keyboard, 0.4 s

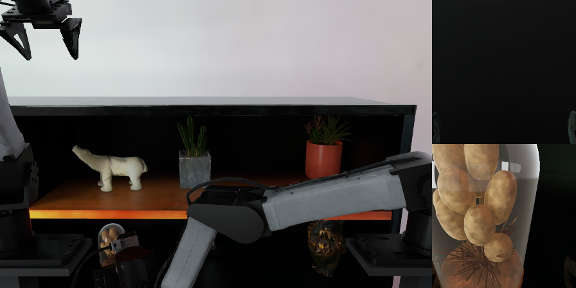R -237 462 697, -47 10 88, 88 -4 47, 97. L -351 -42 687, 1 89 46, 100 0 -1, 98. Camera 494, 0 22 98, 100 0 0

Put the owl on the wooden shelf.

R> d27 r11 s42 k1 e2
